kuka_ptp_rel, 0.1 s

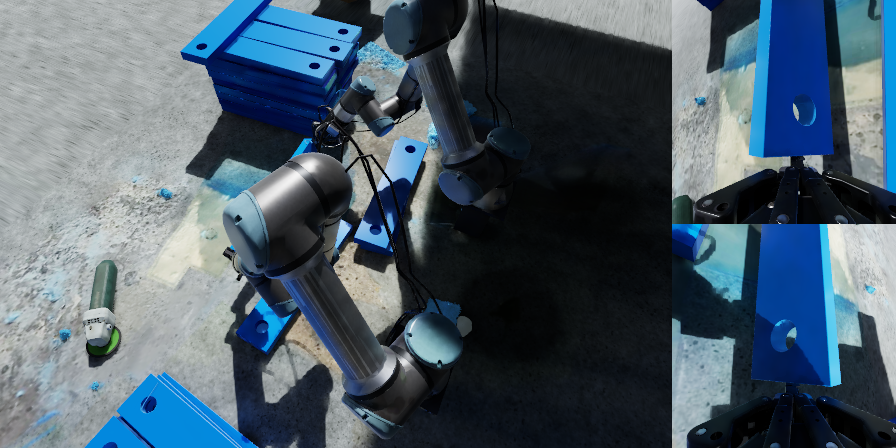R joints 66 -49 123 -184 -63 63, 612 -303 112, 46 29 -84, 87 5 49, 0. L joints 72 -47 129 -205 -94 -109, 581 232 117, 49 -23 -84, -87 -6 -49, 0. Camera 57 624 1212, 25 -49 -83, -89 -46 0

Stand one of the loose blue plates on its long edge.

R: PTP_REL {A1 -1.24, A2 3.76, A3 -0.67, A4 -5.66, A5 2.35, A6 -0.16}
R: GRIP(0.0)
L: PTP_REL {A1 -1.23, A2 3.95, A3 -1.06, A4 -7.02, A5 1.98, A6 0.45}
